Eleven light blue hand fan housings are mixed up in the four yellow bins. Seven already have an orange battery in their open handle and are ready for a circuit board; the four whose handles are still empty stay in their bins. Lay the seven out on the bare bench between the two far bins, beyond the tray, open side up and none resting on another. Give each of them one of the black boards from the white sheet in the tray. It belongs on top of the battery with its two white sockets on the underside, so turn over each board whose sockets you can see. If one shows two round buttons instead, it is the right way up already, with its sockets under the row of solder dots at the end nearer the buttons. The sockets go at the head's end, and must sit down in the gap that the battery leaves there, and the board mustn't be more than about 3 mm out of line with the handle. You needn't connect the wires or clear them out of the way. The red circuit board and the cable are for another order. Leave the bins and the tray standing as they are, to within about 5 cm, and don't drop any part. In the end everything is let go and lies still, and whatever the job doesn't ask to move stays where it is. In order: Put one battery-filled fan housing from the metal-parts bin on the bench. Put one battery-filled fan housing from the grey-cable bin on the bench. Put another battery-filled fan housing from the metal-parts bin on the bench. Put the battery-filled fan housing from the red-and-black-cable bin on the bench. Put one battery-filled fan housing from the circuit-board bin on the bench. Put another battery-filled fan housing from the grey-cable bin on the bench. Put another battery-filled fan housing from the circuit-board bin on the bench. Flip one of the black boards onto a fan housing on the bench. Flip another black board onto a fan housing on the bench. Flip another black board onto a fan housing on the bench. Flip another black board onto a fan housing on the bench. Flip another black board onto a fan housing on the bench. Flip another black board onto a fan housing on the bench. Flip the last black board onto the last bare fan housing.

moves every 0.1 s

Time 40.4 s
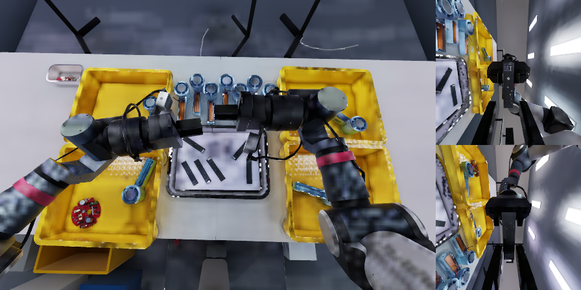C574 R495597299400500500500400500019e565585236 L490597290599500516500400500033e398576226

hold
L501499500500499500500
L503499502501498500500
L508499503
L513499503
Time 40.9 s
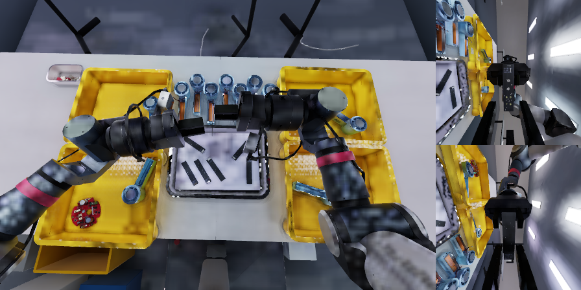C574 R495597299400500500500400500019e565585236 L492597291598500518500400499033e399576226

Re508498501 L513498502
Re509497501 L511498502
L506499501
L503500500
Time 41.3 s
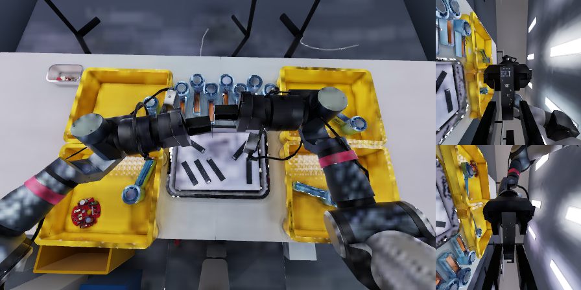C574 R495598299400500500500400501019e567584236 L495597291598500518500400499033e401577227

L501500500500500500467
L501500500500500500467
L501500501500500500483
L501500501500500500483
L500500500500500500483
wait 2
R500500500500500501514
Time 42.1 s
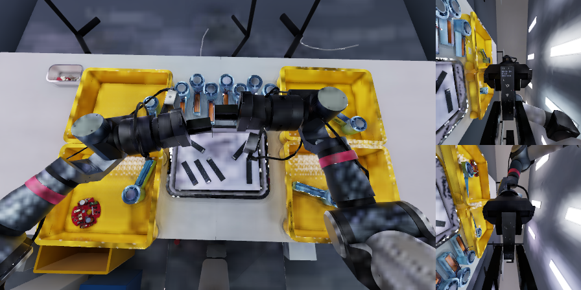C574 R495598299400500501500400500020e567584236 L496597291598500518500400499019e401577227

R500500500500500501512
R500500500500500500509
hold
hold
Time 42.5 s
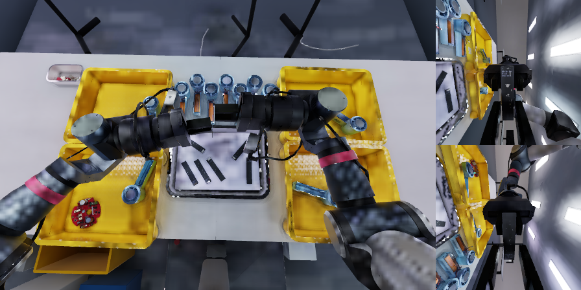C574 R495598299400500500500400500029e567584236 L496597291598500518500400499019e401577227

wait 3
R505500501 L498500500
R511500500 L495500499
R521502500502500498500 L489505501500499505490
R527505499505500496500 L485510504500499510490
